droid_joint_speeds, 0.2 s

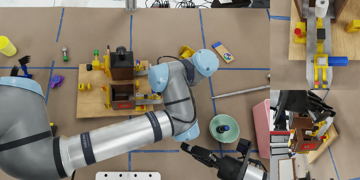R joints -9 -100 112 5 52 102, 208 -195 175, 47 77 -43, -22 -36 -90, 27. L joints -23 -173 -43 -87 -103 195, 425 -165 62, -1 18 -98, 100 6 0, 23. Camera 187 -18 796, 35 -1 -94, 0 -100 1

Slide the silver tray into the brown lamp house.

[0.00, 0.00, 0.00, 0.00, 0.00, 0.00, 0.69, 0.00, 0.04, -0.07, 0.05, 0.00, 0.01, 1.00]
